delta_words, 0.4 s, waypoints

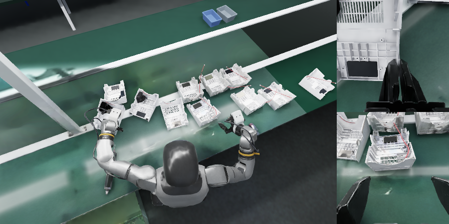R 303 889 435, -35 62 70, 91 5 41, 82. L -303 952 445, 0 90 45, 96 13 -26, 3. Camera 1053, -1 87 48, 100 1 0

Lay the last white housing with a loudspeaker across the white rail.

R right 0 open 1 L right 14 down 45 near 1 tipnear 12 ccw 15 tipleft 2 close 3
